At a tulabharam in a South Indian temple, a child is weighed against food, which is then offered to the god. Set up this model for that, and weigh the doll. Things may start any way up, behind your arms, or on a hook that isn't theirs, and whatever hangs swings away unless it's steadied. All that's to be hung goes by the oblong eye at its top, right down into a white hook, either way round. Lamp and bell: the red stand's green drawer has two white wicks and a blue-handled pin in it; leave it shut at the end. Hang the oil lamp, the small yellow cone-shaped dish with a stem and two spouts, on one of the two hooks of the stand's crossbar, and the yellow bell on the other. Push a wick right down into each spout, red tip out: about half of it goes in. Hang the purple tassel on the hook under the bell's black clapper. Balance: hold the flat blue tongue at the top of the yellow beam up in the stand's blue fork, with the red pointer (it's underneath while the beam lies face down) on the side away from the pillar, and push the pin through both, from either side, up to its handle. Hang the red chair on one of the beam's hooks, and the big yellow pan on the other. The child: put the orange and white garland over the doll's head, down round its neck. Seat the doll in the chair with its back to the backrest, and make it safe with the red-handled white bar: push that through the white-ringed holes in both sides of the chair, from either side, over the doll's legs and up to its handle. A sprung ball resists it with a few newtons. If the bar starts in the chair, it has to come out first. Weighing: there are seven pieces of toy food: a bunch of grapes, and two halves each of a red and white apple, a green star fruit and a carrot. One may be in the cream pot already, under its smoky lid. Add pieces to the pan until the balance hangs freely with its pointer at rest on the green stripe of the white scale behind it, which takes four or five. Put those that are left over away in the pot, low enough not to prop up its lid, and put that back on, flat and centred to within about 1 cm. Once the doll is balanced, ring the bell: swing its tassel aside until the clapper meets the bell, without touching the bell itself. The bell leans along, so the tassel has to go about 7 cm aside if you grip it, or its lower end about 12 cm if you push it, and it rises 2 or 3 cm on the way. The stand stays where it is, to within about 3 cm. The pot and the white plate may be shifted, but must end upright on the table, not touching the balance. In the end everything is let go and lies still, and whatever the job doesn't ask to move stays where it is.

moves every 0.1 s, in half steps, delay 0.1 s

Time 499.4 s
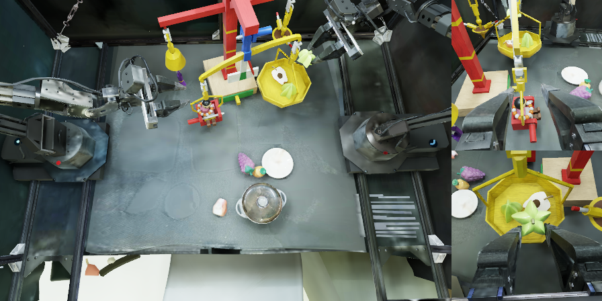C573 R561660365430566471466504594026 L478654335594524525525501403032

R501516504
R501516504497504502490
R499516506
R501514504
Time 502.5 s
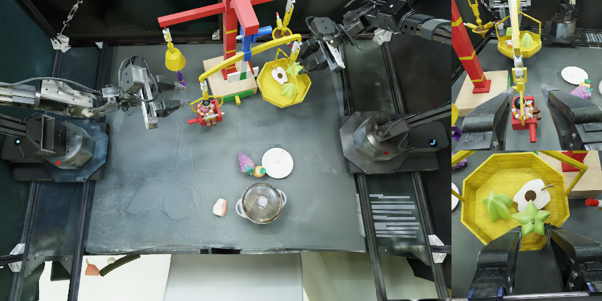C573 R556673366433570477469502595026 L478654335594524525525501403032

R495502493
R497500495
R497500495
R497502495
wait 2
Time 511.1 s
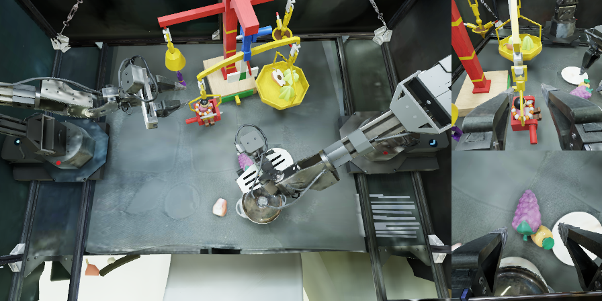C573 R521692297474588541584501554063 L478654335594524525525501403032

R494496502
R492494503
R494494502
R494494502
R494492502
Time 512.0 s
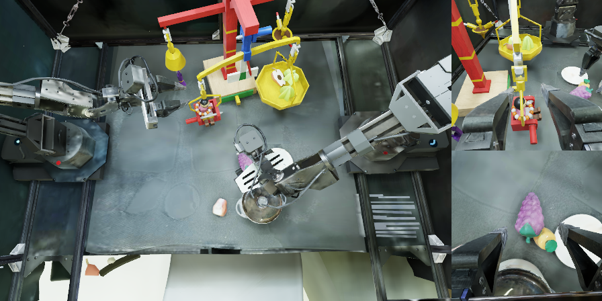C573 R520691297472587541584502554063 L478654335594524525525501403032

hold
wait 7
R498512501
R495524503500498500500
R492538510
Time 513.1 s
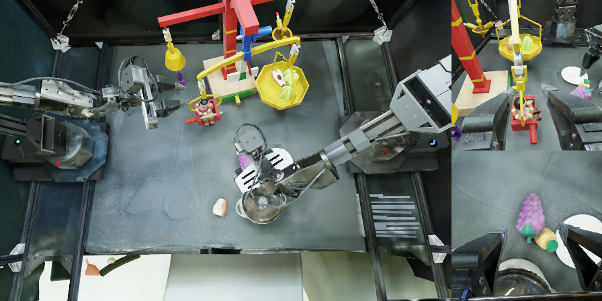C573 R519691297471587540584503554063 L478654335594524525525501403032

R493546512501496497500
R495544511
R498538511
R497532509
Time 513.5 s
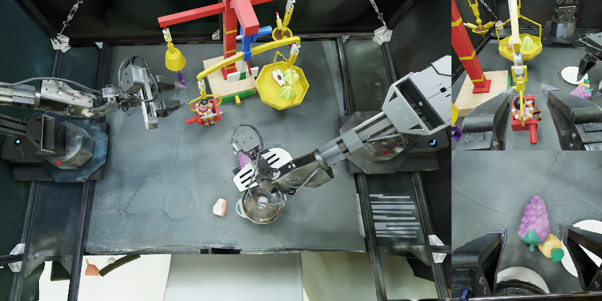C573 R518697299470587539583504556063 L478654335594524525525501403032

R500530510
R501528509
R503524508
R502524506
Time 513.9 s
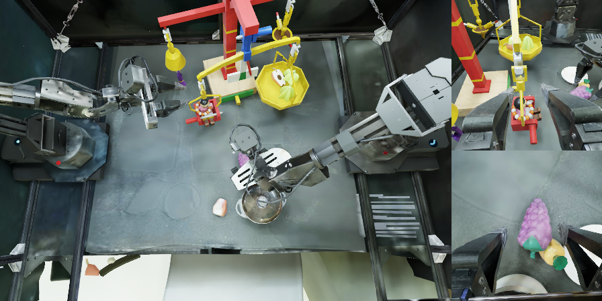C573 R517699300470587539583504556063 L478654335594524525525501403032

R502524506
R502524506
R502522506
R503520505
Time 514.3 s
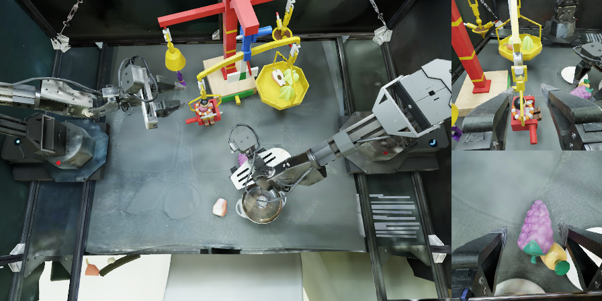C573 R516701301470587539583504556063 L478654335594524525525501403032

R505516504
R505514504
R506514501
R504510502502500499460
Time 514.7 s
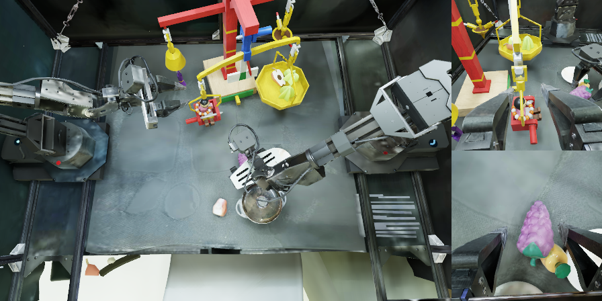C573 R516702301470587540583503556063 L478654335594524525525501403032

R503506501502500499460
R503504501502500499460
R501502497500500500460
R499502498500500500460
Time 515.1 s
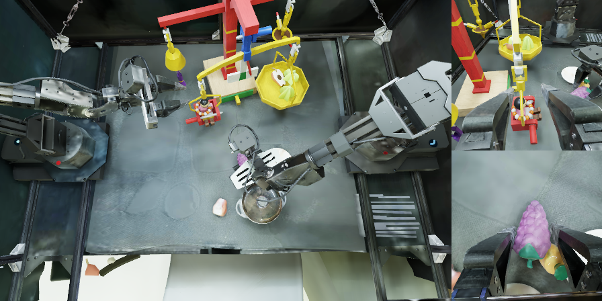C573 R516703301471587540583502556044 L478654335594524525525501403032

R502502499500500500460
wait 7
R500484500
R499468496
R501442497498506501490
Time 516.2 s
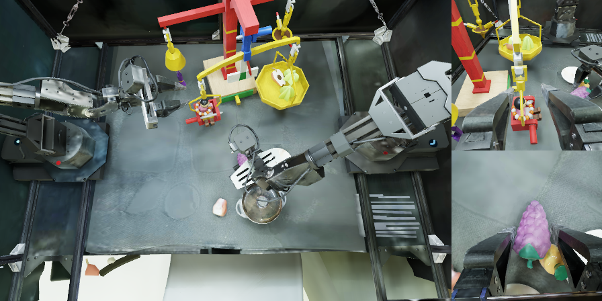C573 R518703302472587541583501555043 L478654335594524525525501403032

R496414498495512506490
R492400496491524511490
R492402496489534515490
R497410495486540515490
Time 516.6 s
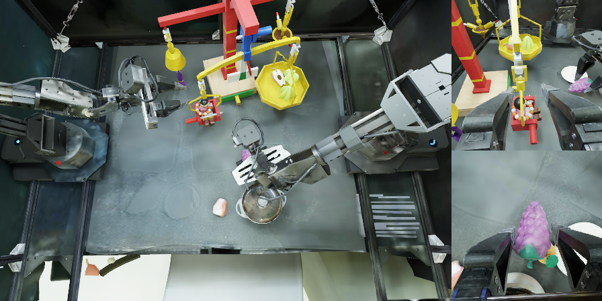C573 R520692302477588542590502545043 L478654335594524525525501403032

R499416496486544515490
R501416497485544513490
R503418501485544513490
R506418508485544513490
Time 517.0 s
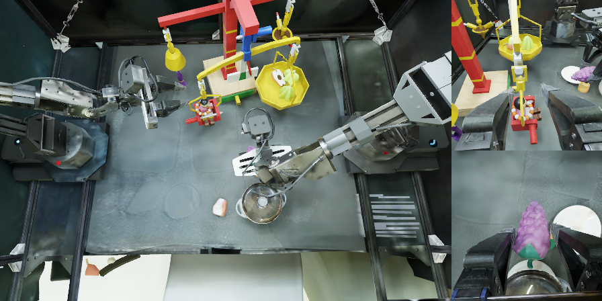C573 R522682302485590541598508519043 L478654335594524525525501403032

R508420516482544512490
R512420528482544512490
R515420536482544512490
R519420545482542512490
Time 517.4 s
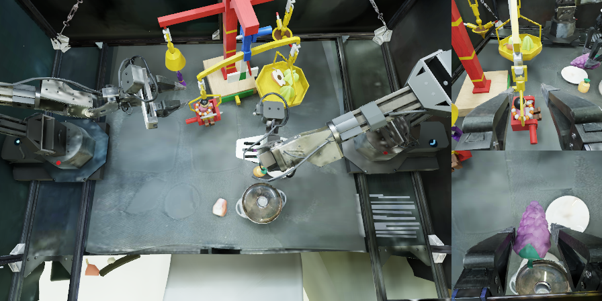C573 R526673306493593536599511492043 L478654335594524525525501403032

R521422549483542514490
R527424557483544514490
R531428559483542514490
R537432562483540514490
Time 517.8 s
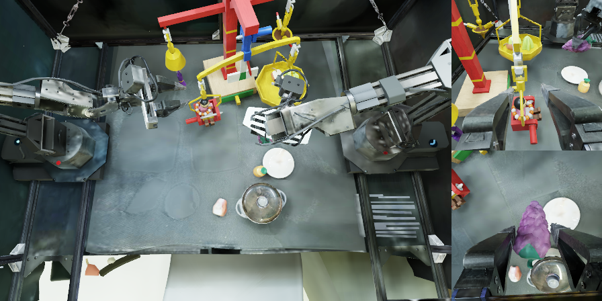C573 R531662316496596528593514466043 L478654335594524525525501403032

R542440561483538514490
R532456543488528511490
R535460544491528511490
R540460545489530512490
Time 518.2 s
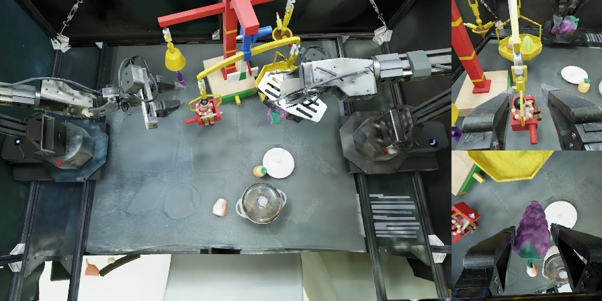C573 R537655325496598521584515447043 L478654335594524525525501403032

R537462540491526511490
R542466544489530512490
R548466545487530513490
R540472541491526511490
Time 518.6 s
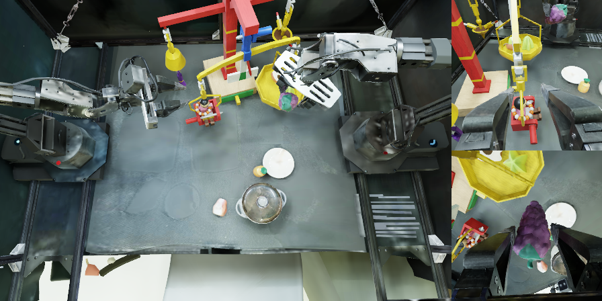C573 R545650333494599515572515432043 L478654335594524525525501403032

R545478542489528512490
R551482543485530513490
R539484536489524512490
R536496538485522513490
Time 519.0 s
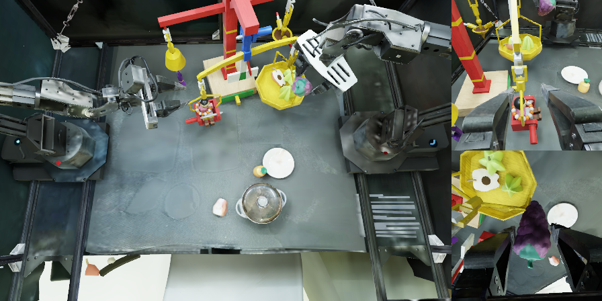C573 R554648341490599510557514419043 L478654335594524525525501403032

R538504537480522516490
R538520559476528521490
R527528561475526524490
R513526547481518518490
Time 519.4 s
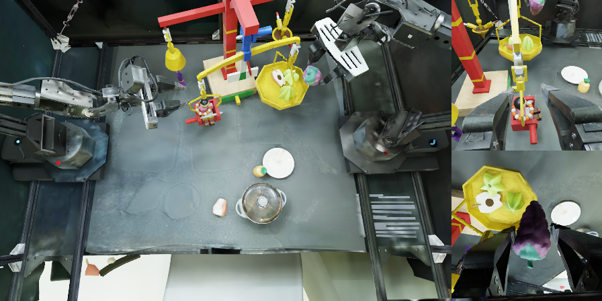C573 R560652349481598498545506411043 L478654335594524525525501403032

R504522538487512516490
R498522533490506514490
R499522534490506514490
R497520531492506513490
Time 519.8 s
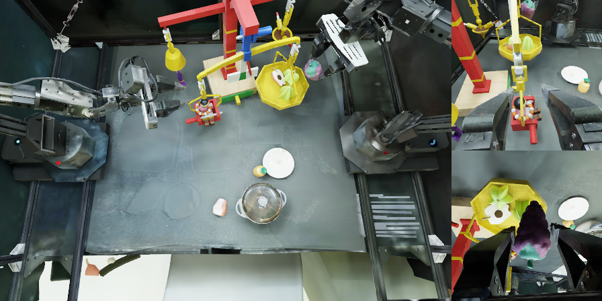C573 R562656355474596491540503408043 L478654335594524525525501403032

R496510519496504508490
R496508515497502507490
R496506515497502507490
R498508518499502506490
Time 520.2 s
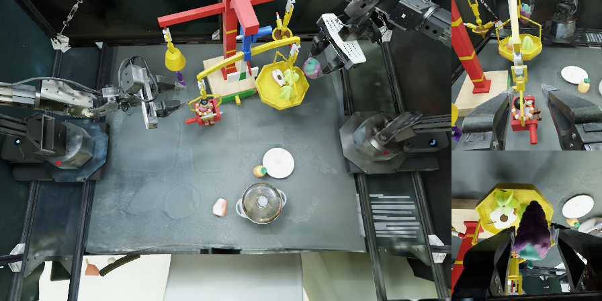C573 R562658357470595489538501407043 L478654335594524525525501403032

R498506518499502506490
R496504515499502506490
R497504517499502506490
R499504516499502506490
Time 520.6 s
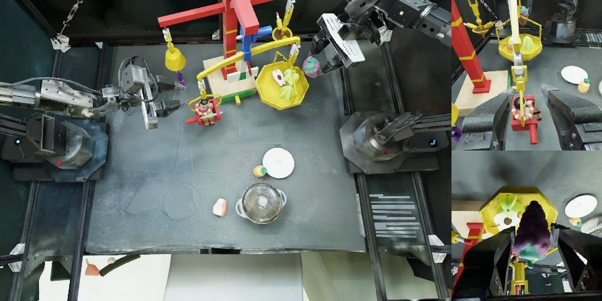C573 R562660359468594488536501407043 L478654335594524525525501403032

R497504514
R497500509
R496498508
R496498505
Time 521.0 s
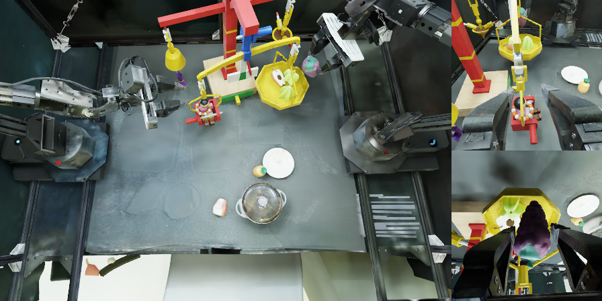C573 R562661360467594488536501407043 L478654335594524525525501403032

R495496506
R497496507
R497496507
R496496505
R498496504
R496494505
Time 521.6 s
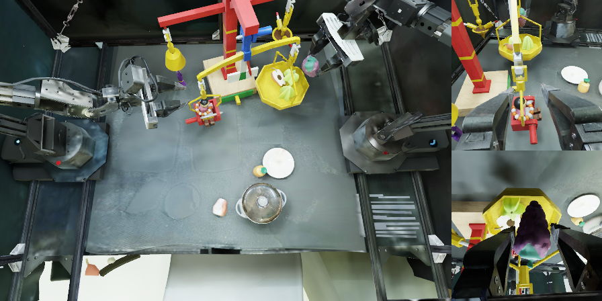C573 R562661361466593488536501407043 L478654335594524525525501403032

R498496504
R499496503
R499496503
R498496501
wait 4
R487502495
R472504490499500503490
R460516484
